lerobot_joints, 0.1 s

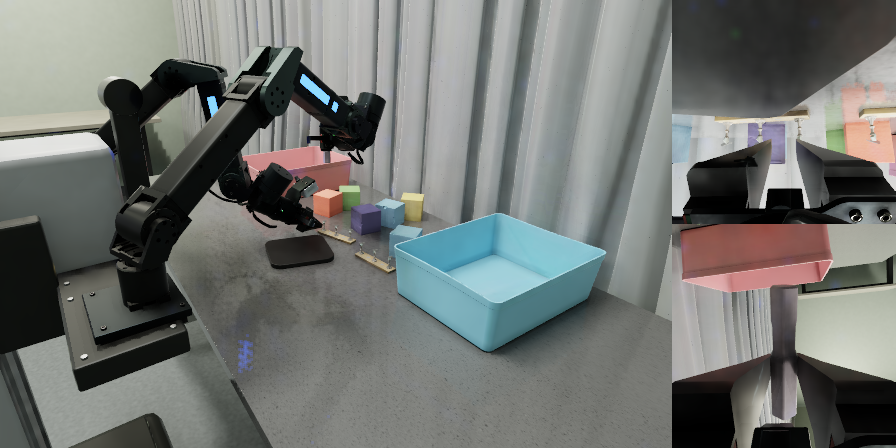R joints 19 144 114 1 -60 -22, 530 90 236, 13 96 -24, -98 15 10, 20. L joints -34 141 60 44 -30 -20, 457 39 40, 85 1 -53, 0 100 1, 23. Camera -80 -836 470, 52 76 -39, 82 -57 -1
{"right_j1.pos": 18.7, "right_j2.pos": 144.1, "right_j3.pos": 114.1, "right_j4.pos": 1.0, "right_j5.pos": -60.2, "right_j6.pos": -21.7, "right_grip.pos": 24, "left_j1.pos": -34.4, "left_j2.pos": 141.2, "left_j3.pos": 60.4, "left_j4.pos": 44.4, "left_j5.pos": -29.6, "left_j6.pos": -19.8, "left_grip.pos": 27}

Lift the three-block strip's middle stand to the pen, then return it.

{"right_j1.pos": 18.7, "right_j2.pos": 144.1, "right_j3.pos": 114.1, "right_j4.pos": 1.0, "right_j5.pos": -60.2, "right_j6.pos": -21.7, "right_grip.pos": 0, "left_j1.pos": -35.1, "left_j2.pos": 142.8, "left_j3.pos": 64.8, "left_j4.pos": 42.5, "left_j5.pos": -27.4, "left_j6.pos": -17.9, "left_grip.pos": 27}
